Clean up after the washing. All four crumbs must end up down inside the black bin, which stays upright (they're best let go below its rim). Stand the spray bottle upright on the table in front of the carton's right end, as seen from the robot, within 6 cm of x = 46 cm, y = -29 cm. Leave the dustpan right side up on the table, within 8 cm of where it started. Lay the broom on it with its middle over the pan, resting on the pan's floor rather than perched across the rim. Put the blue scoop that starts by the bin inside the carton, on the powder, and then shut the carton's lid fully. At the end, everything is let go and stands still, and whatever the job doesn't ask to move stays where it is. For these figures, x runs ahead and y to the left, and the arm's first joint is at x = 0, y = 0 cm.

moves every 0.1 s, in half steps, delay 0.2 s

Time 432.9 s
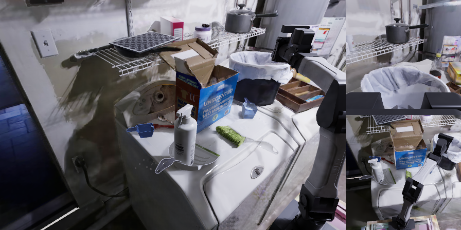C535 R618572472507508600600500493016

R458522441490490503500
R453532423485490504500
R460530440486492504500
R458536443482498509500
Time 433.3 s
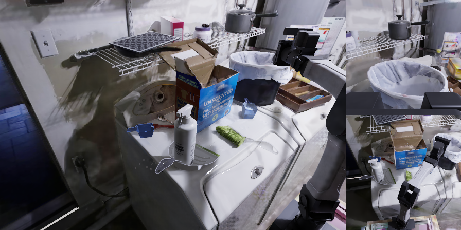C535 R614572461504510599600500496016

R454554444474502513500
R449576433467506517500
R462572448469506514500
R462574450466514519500
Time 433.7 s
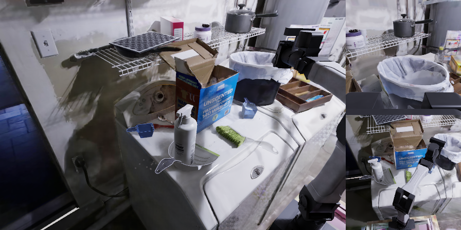C535 R607573451503515599600503497016

R460576450463522524500
R459576455465520524500
R454580452463524526500
R459580453459530527500
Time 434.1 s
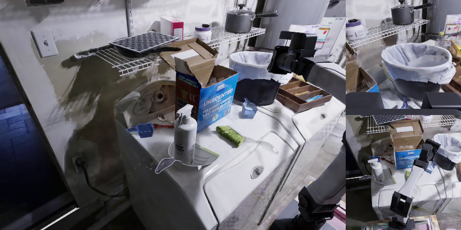C535 R600579445507527596599510489016

R455586454456536530500
R449582455457538532500
R452578465457542534500
R453590471455542532500
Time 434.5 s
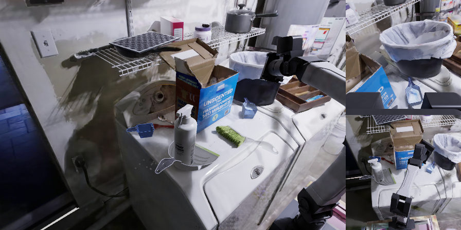C535 R593585438514540590595519477016

R453598471452544531500
R452602465450542530500
R451596463452542529500
R450592459454542530500
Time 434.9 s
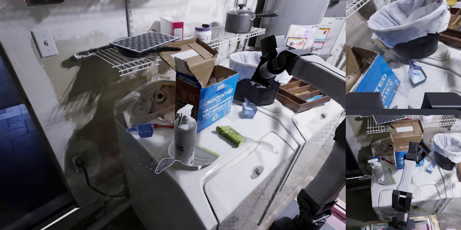C535 R585593435521557579586528457016

R448588458454544530500
R446588458454542529500
R444586459454542529500
R441588455452542531500
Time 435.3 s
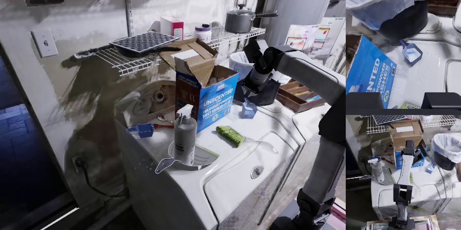C535 R578601430524573564572530438016

R436588453453540533500
R432586452451540533500
R427584451451538535500
R425580451453538535500
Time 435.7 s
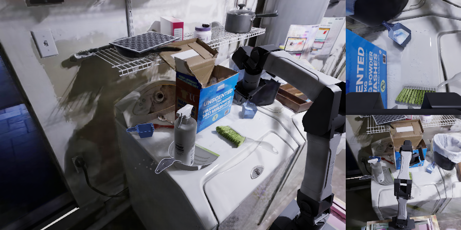C535 R570611425524587544553526419017

R425580449453540535500
R423580452453540535500
R419586457453540535500
R417592459453540535500
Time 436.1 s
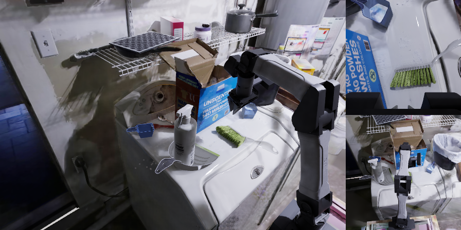C535 R563618420518595527537519409017

R436578467461530527500
R445592471464524522500
R449598480470522518500
R449602486473520517500
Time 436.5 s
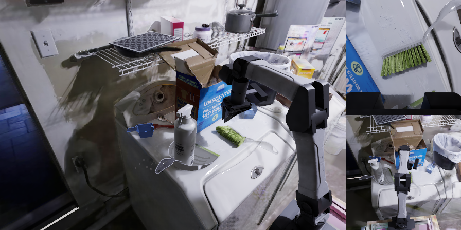C535 R555627416508599511520509403017

R453584496479516514500
R457576503485510512500
R462570506490506509500
R469572502489504507500
